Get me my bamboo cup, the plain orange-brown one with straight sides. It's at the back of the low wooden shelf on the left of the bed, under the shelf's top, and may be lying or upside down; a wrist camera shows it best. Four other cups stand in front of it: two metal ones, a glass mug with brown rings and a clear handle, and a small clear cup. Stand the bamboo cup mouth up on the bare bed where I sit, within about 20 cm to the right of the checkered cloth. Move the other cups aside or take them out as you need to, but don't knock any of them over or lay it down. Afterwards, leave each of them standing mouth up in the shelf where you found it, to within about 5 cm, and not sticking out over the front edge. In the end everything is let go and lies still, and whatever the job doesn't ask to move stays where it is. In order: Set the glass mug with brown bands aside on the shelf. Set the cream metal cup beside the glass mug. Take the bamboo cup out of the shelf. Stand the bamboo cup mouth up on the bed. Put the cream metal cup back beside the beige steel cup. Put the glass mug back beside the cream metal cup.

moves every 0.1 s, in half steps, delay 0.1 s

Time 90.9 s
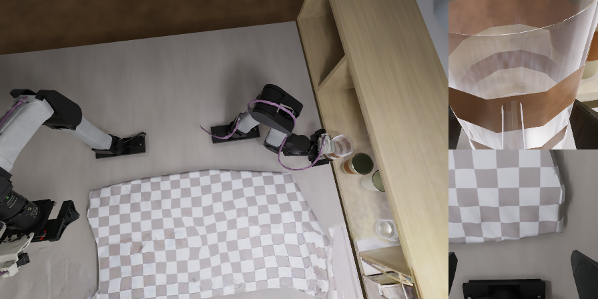C577 R392662236507589454401500486087 L614716309599509506505505400079

L514458534495514486490
L522458539495516486490
L527458542497514485490
L545458537497512485490
L566458523499514484490
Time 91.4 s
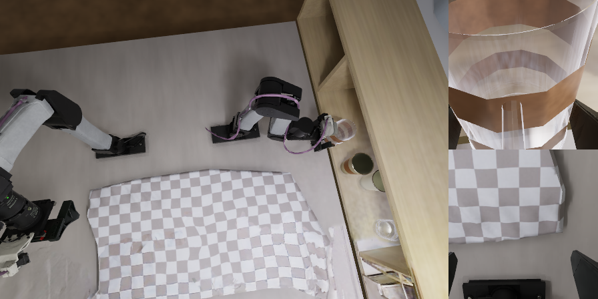C577 R392662236507589454401500486087 L618716319600509502502503400079

L559460508499514484490
L564464498500510486490
L574466491500508486490
L575462492500506486490
L578460497500502483490
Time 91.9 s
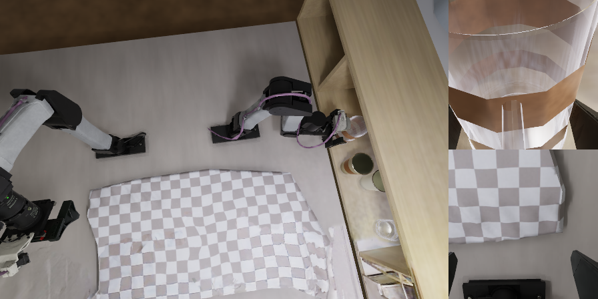C577 R392662236507589454401500486087 L632717320600508497497502400079

L581460498500502483490
L578462497501500484490
L578460497500500486490
L584458498500500483490
L579454499500500483490
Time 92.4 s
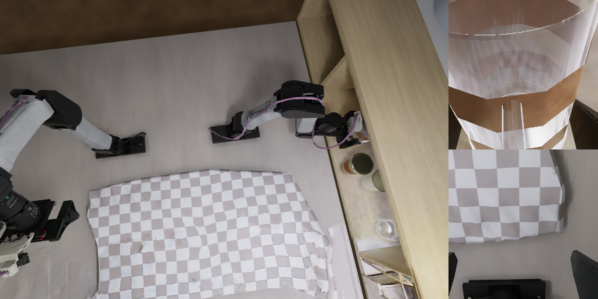C577 R392662236507589454401500486087 L648718320600506497497502400079

L579456499500500483490
L579456499501500484490
L578454500500500483490
L552452501501500484490
L542456501500500486490
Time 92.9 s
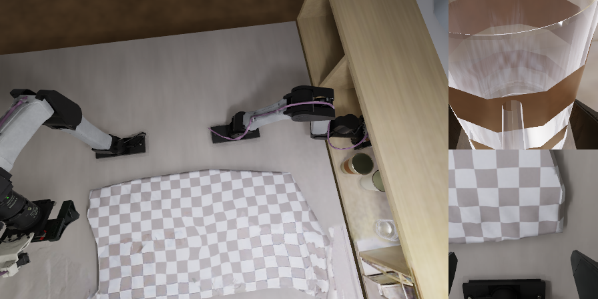C577 R392662236507589454401500486087 L662719319600504496496502400079

L539460500501500487490
L542464501501500487490
L530464501500500490490
L520474501502500492490
L513478501500500493490
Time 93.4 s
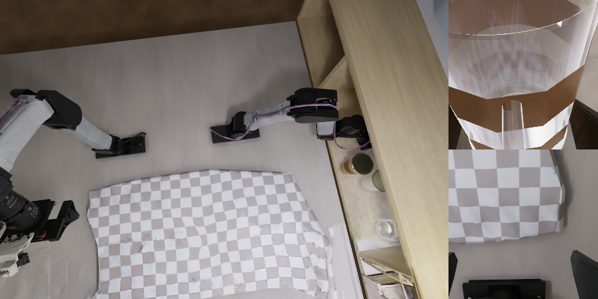C577 R392662236507589454401500486087 L667720319600504496496502400079

L511484502500500493490
L508490502501500494490
L506492501
L504498502501500497490
L504502502
